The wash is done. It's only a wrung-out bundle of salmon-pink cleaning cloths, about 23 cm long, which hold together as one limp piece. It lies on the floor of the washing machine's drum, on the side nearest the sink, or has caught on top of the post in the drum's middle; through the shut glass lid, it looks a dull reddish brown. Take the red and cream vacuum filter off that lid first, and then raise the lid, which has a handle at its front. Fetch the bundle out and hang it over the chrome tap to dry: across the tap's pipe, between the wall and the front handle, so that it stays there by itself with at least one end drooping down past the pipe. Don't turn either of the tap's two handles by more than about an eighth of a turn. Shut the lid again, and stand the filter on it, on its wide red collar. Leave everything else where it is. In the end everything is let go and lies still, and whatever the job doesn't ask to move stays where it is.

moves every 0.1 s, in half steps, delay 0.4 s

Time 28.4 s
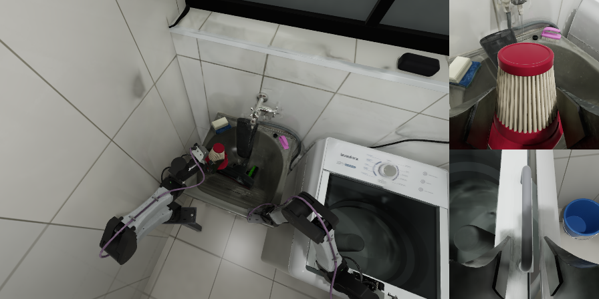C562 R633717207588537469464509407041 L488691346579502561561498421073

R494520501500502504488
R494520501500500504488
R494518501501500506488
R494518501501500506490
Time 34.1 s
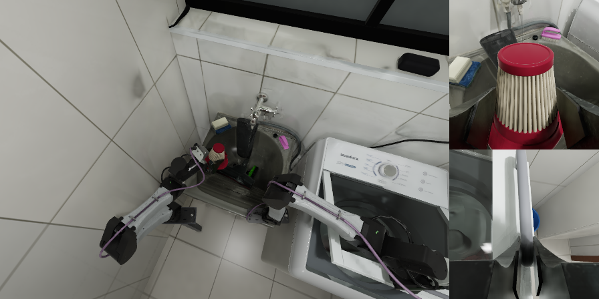C562 R635664218575538446461459418013 L488691346579502561561498421073

R541374576471472483490
R547362593467472488490
R552360606465472489490
R546380591470474490490
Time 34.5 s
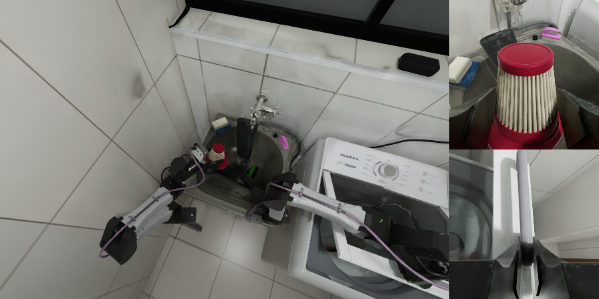C562 R637654223576533444462452421013 L488691346579502561561498421073

R552380602470472490490
R554386610471476492490
R560380627468478494490
R551406600476478492490
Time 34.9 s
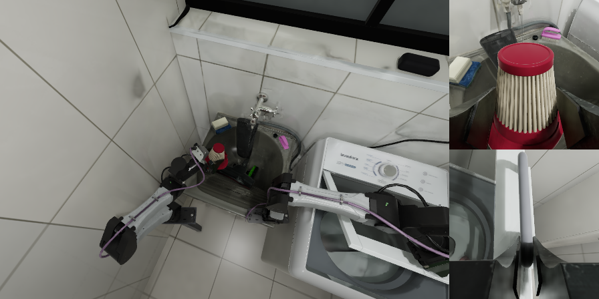C562 R641638235578526443468439428012 L488691346579502561561498421073

R551416600478480491490
R547434588483484493490
R546434591483486493490
R544444581487486493490
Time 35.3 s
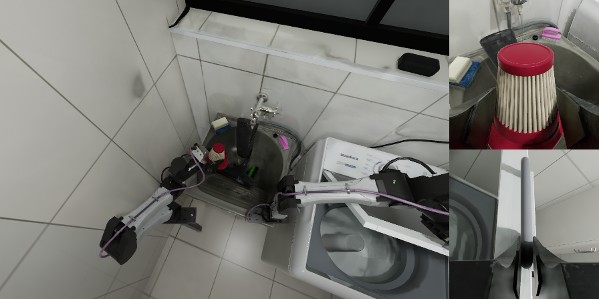C562 R647626247580520444473428436012 L488691346579502561561498421073

R538454566494488492490
R532464553497490490490
R530468545499490489490
R527472540501490488490
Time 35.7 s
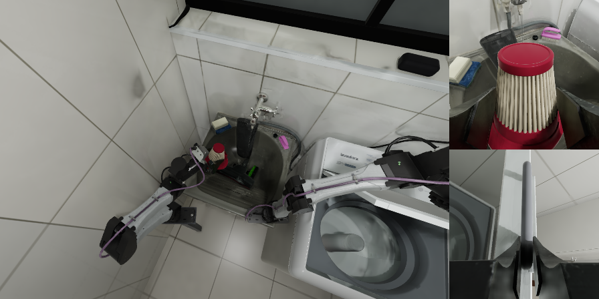C562 R651617259582515445478420445012 L488691346579502561561498421073

R527472540501490488490
R526474538501490488490
R526474538503490489490
R525474536503490489490
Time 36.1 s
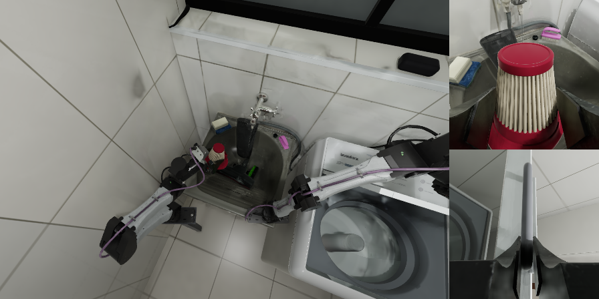C562 R654614266583514446481416449012 L488691346579502561561498421073

R525476536503490489490
R523478528504492487490
R521480523506492486490
R519482520507492487490
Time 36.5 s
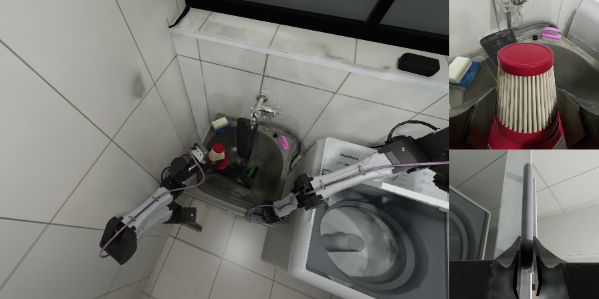C562 R655613269583513446482414452012 L488691346579502561561498421073

R519482520507492487490
R519482520507492487490
R519482520509492487490
R518484518509492487490
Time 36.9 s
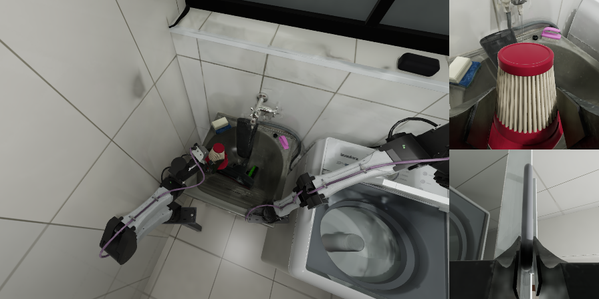C562 R656612270583513446483414453012 L488691346579502561561498421073

R517484516509492487490
R516484514509494487490
R518484513509494487490
R516484514509494487490
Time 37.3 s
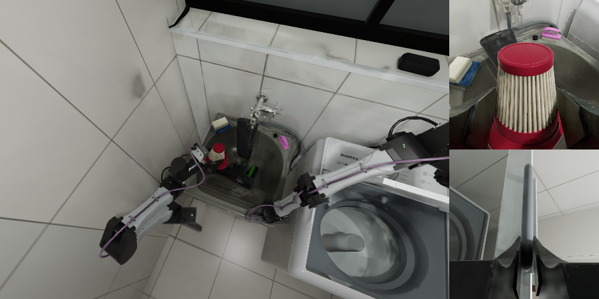C562 R656612271584513447483413453012 L488691346579502561561498421073

R517486511509494487490
R516486510509494487490
R516486510509494487490
R516486510509494487529
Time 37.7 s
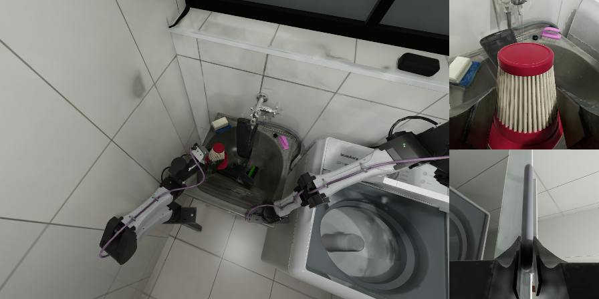C562 R656611272584513447483413453012 L488691346579502561561498421073

R514486511509494487529
R513488509507494487523
R501494502504500494500
R495500498
R493506495
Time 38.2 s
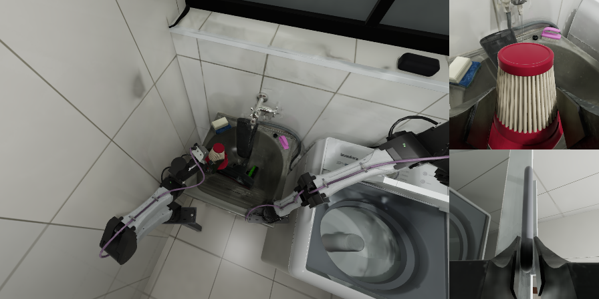C562 R657611273585512449483414452028 L488691346579502561561498421073

R492508493
R477496516498498501500
R460482541499494498500
R436458546509490487500
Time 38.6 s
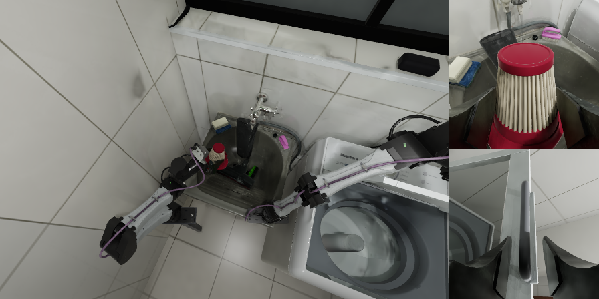C562 R659609274587508451479417449040 L488691346579502561561498421073

R413436536521492476500
R405432508535492471500
R409438484541496470500
R416450467546498472500
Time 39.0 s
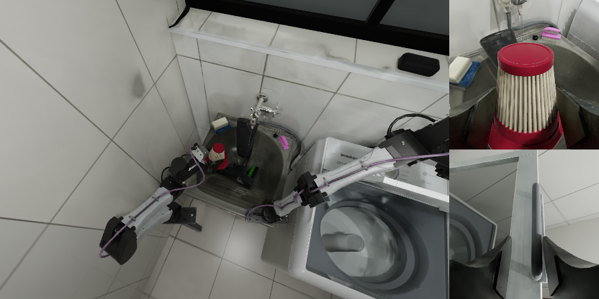C562 R660610278588509454482416449040 L488691346579502561561498421073

R421460464548496475500
R425474453551498476500
R426484448553498480500
R428502438553500484500
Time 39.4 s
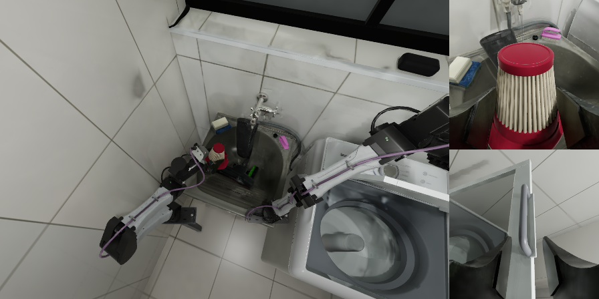C562 R649602282591503460473429435040 L488691346579502561561498421073

R434520433554500491500
R457528455539498498500
R467544461538496503500
R473556460537494506500
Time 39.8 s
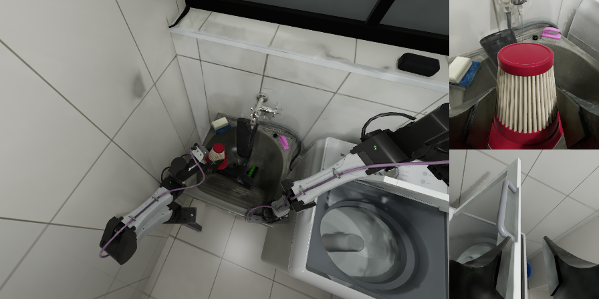C562 R639597274591500459464452420040 L488691346579502561561498421073

R474558453536496509500
R476560456534496510500
R484562468532494510500
R489576465533494517500
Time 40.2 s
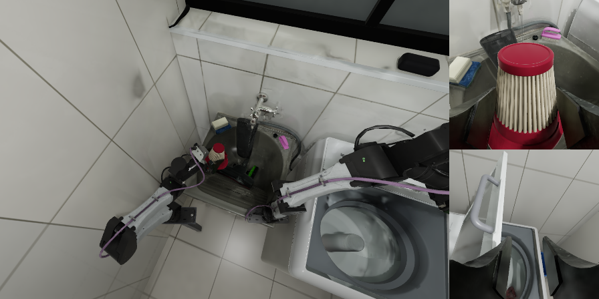C562 R632600262589504455458473413040 L488691346579502561561498421073

R493558481525492514500
R505562493518492518500
R520572499514492522500
R526588489513494529500
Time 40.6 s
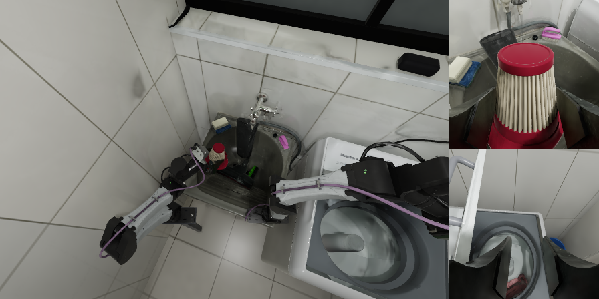C562 R629609251587515453455486412040 L488691346579502561561498421073

R518570486508498525500
R522576486506498526500
R526584489505498531500
R529592485504498534500
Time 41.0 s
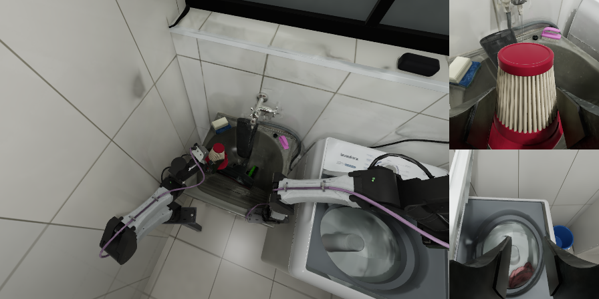C562 R630618248586526456457491410040 L488691346579502561561498421073

R522574486501498529500
R518582486500496531500
R513584486499496534500
R514594484498496537500
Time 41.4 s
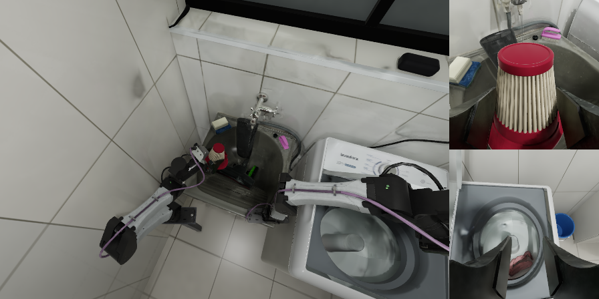C562 R635629245583537457458490410040 L488691346579502561561498421073

R511582486499496534500
R507588487498494535500
R504588487498494535500
R504598487498494539500
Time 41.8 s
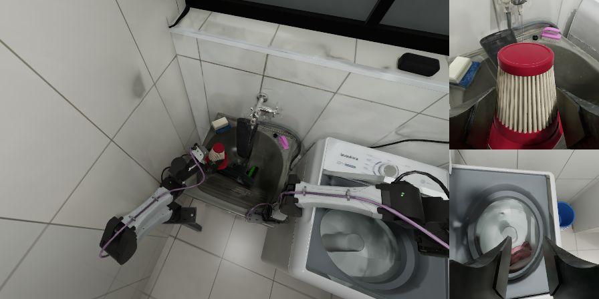C562 R639640244578547459460487409040 L488691346579502561561498421073

R504580487497494533500
R501584488498492535500
R495590491498492537500
R495598491499492541500
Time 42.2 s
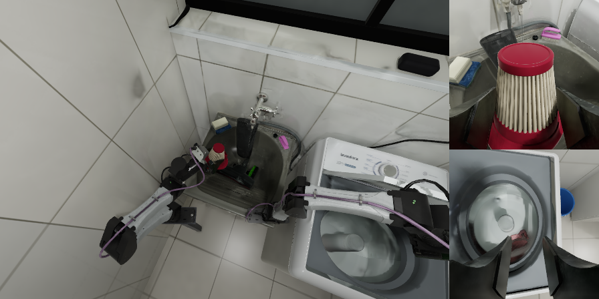C562 R642652243571559461464483408040 L488691346579502561561498421073

R494584492498492537500
R488588495498490539500
R483592497498490539500
R479602499498488544500
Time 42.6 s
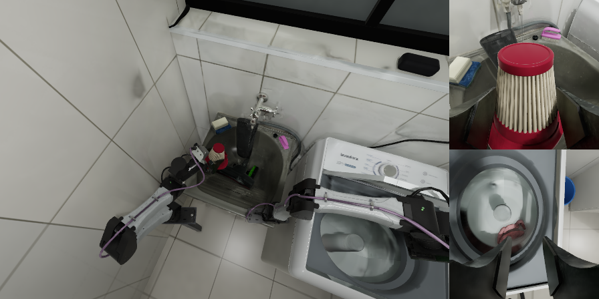C562 R644663242564568463468480407040 L488691346579502561561498421073

R481584498497490538500
R481584498495488539500
R479586502496486540500
R477598503496484545500
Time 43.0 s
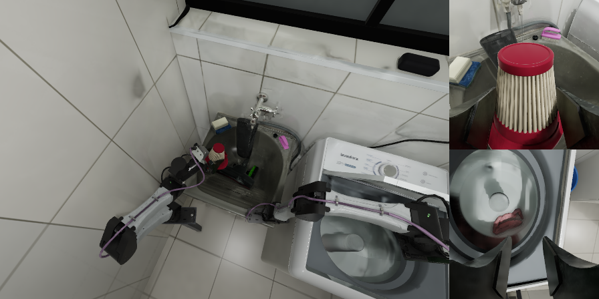C562 R645675241555576466474477406040 L488691346579502561561498421073

R473606505495484547500
R471598504494482546500
R471582504493484539500
R473564500495484534500
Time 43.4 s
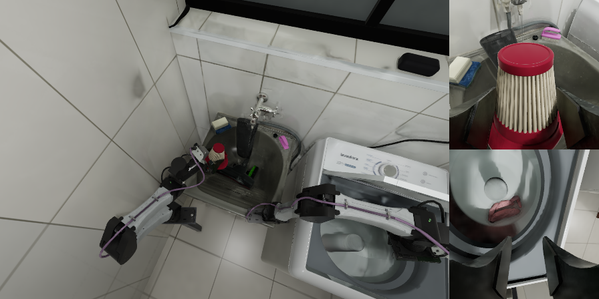C562 R645687242545584469481475405040 L488691346579502561561498421073

R477546498494488528500
R481540498495488525500
R479538499494488523500
R478538500494488523500
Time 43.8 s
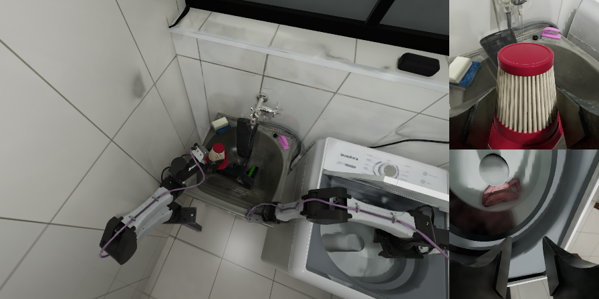C562 R643701243532590472491474404040 L488691346579502561561498421073

R478538500494490523500
R479534499494490523500
R481534498496490522500
R479534497496490522500
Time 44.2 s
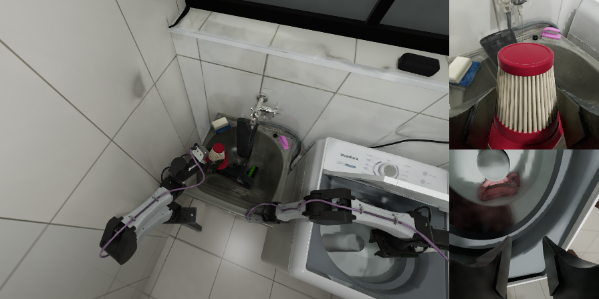C562 R642705243528592473495473404040 L488691346579502561561498421073

R479530497495490521500
R479524497494492519500
R481518498495492516500
R481516498495492516500
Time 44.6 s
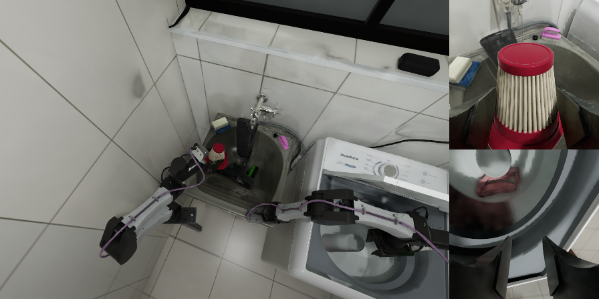C562 R642708244525593473498473404040 L488691346579502561561498421073

R481516498495494516500
R481516498495494516500
R481514498497494515500
R482510500497496513500
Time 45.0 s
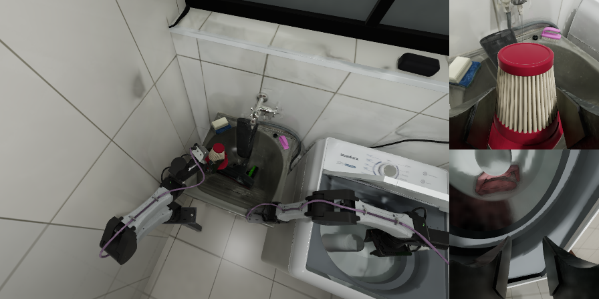C562 R642710244523593473499473404040 L488691346579502561561498421073

R484504499500498509500
R487500502501500506500
R490500503
R494500501
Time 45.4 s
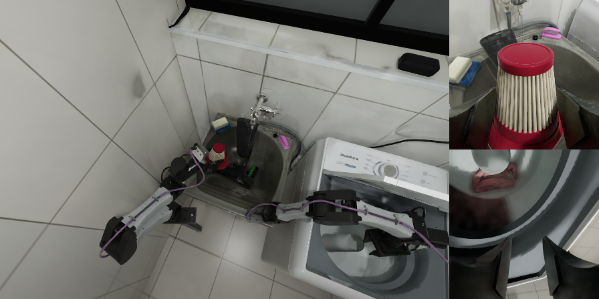C562 R642711243521594472503470405040 L488691346579502561561498421073

hold
hold
hold
hold
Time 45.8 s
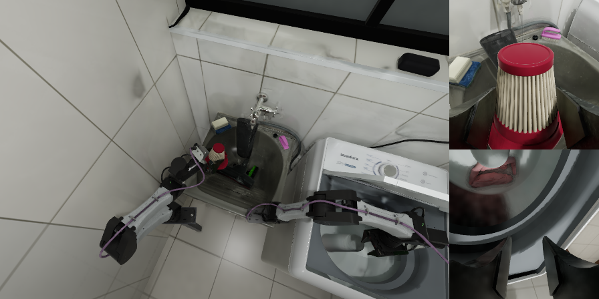C562 R640712243518594472504470405040 L488691346579502561561498421073

R500524500497492508500
R498550501495482516500
R495574503490474525500
R495586503489468528500
R500582500488464524500
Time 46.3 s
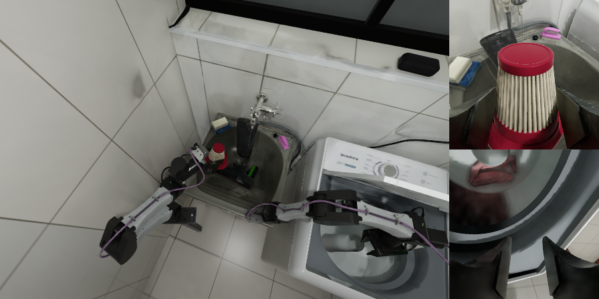C562 R640712243518594472505470405040 L488691346579502561561498421073

R503576496487464522500
R502572495488462520500
R502572495489462522500
R498574496489462522500
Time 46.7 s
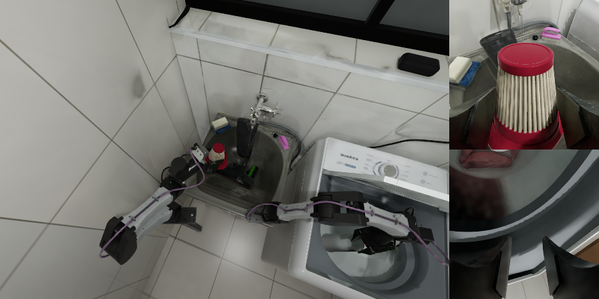C562 R636724245505596471521471407040 L488691346579502561561498421073

R496574497490462521500
R493574499491460522500
R492574497493460522500
R494576496493460522500
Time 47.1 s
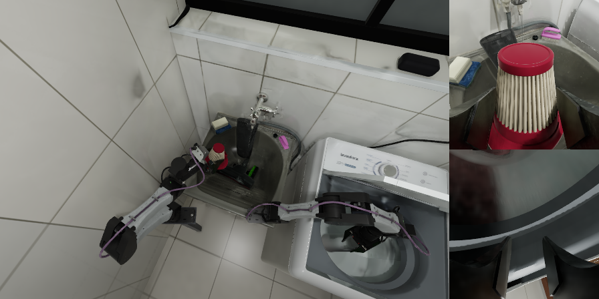C562 R635736246497595468541472413040 L488691346579502561561498421073

R492576497495458521500
R493578499497458520500
R494578501498456519500
R498580501500458518506
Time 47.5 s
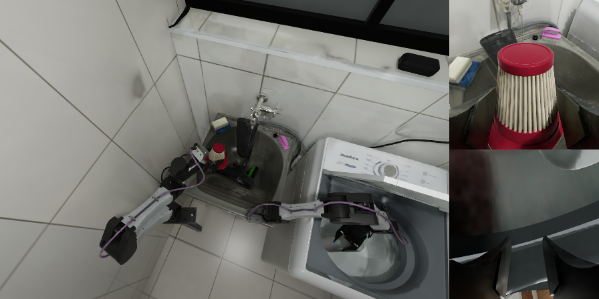C562 R632749247489593465561478424040 L488691346579502561561498421073

R499582503504458516506
R501584502505458513508
R501584502508460512505
R502584499509462509509
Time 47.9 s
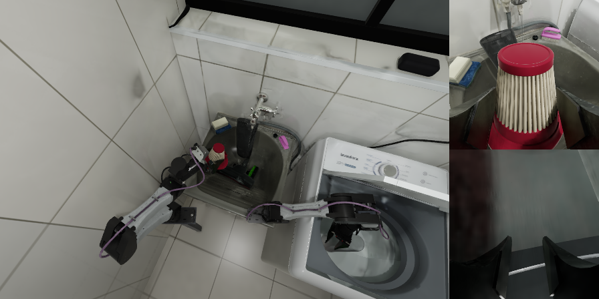C562 R628762248484591462577488437041 L488691346579502561561498421073

R504586500513464507506
R501586502514466506510
R499588503518468504507
R496590506521470503512
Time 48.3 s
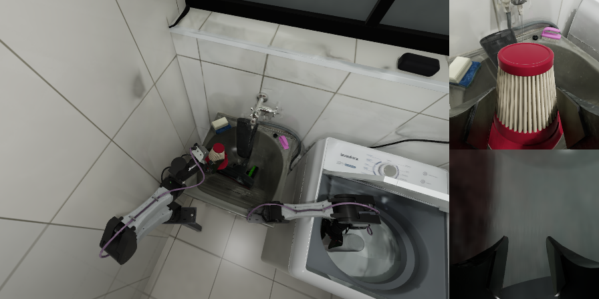C562 R626775249482591462588498453051 L488691346579502561561498421073

R496588509523472502508
R500564504518482500505
R502558504519484497507
R504552503519486497507
